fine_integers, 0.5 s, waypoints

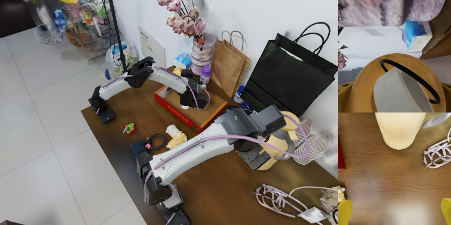R 275 -359 308, 45 1 -89, -3 -100 -2, 94. L 447 140 126, 62 77 -12, -9 -8 -99, 82. Camera -99 -452 909, 35 47 -81, 80 -59 0
27536,-35939,30807,-30416,603,-7224,9440,44668,14047,12551,-16074,5872,-4918,8246

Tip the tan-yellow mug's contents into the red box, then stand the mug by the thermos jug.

27523,-35930,30811,-30412,604,-7221,9440,44530,13751,12728,-18180,-2123,-11833,6770
